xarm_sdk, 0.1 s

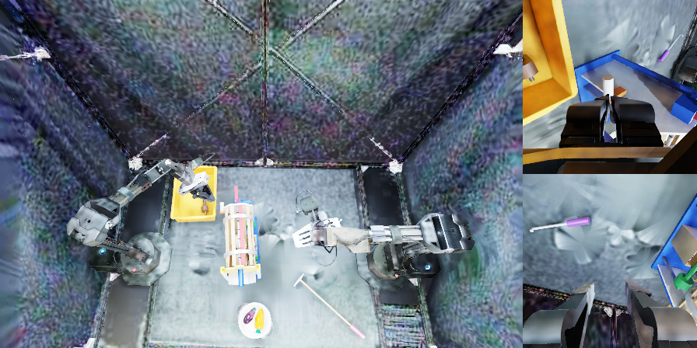R 54 -154 240, 33 11 -94, -35 94 -1, 30. L 203 201 152, -24 -66 -71, 6 -74 67, 0. Camera -225 -6 1236, 45 2 -89, 2 -100 -1
right.set_servo_cartesian([54.5, -153.9, 240.4, -179.2, 20.3, -159.2])
right.set_gripper_position(389)
left.set_servo_cartesian([202.8, 200.6, 152.3, 136.6, 12.6, -7.2])
left.set_gripper_position(0)

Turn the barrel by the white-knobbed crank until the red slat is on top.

right.set_servo_cartesian([54.5, -153.8, 240.3, -179.2, 20.3, -159.2])
right.set_gripper_position(396)
left.set_servo_cartesian([201.6, 195.7, 147.7, 136.1, 13.7, -7.3])
